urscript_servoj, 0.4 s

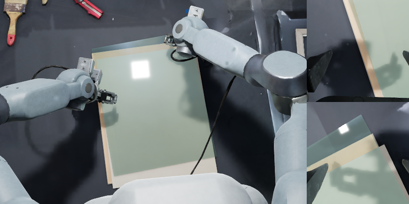R joints -7 77 -74 43 140 -16 42, 545 -128 21, 17 -4 -98, -35 -93 -3, 101. L joints 0 -56 94 -77 -120 21 -24, 394 173 33, 7 -11 -99, -25 -96 9, 96. Camera 104 22 1459, 18 -2 -98, -9 -100 0
servoj([-0.1227, 1.3447, -1.2995, 0.7529, 2.4496, -0.2721, 0.7246]) # right
rq_move(0) # right
servoj([-0.0075, -0.9725, 1.6347, -1.3362, -2.0945, 0.3727, -0.4123]) # left
rq_move(14) # left

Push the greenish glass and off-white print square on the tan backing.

servoj([-0.1378, 1.3813, -1.2809, 0.7103, 2.4613, -0.1760, 0.7665]) # right
servoj([0.0012, -0.9139, 1.6947, -1.4960, -1.9803, 0.3012, -0.4453]) # left
rq_move(29) # left
